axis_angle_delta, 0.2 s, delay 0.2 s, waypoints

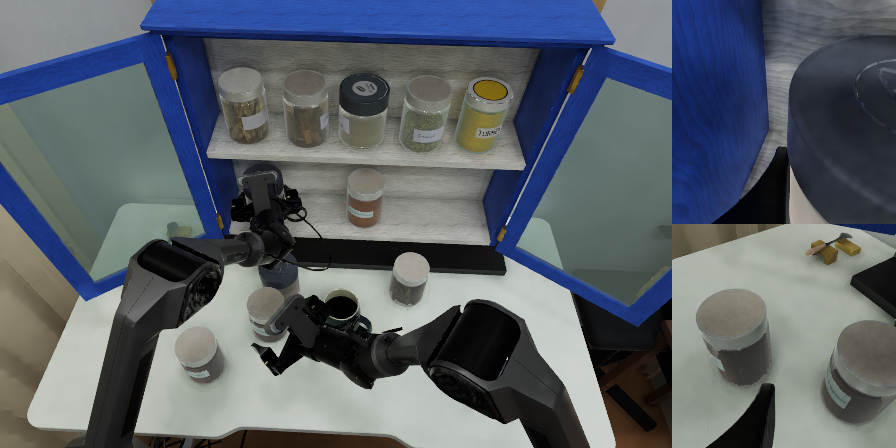R 283 124 178, 48 71 -52, 83 -55 1, 99. L 576 182 218, 90 22 -37, 25 -97 2, 85. Camera -90 4 965, 62 2 -79, 4 -100 0

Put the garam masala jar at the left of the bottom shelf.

right position: -1.8 3.6 -0.3; rotation: 0.67 -0.34 0.66 5.7
left position: 0.6 0.4 -1.2; rotation: 0.33 0.85 -0.41 1.0; gripper: 6.2
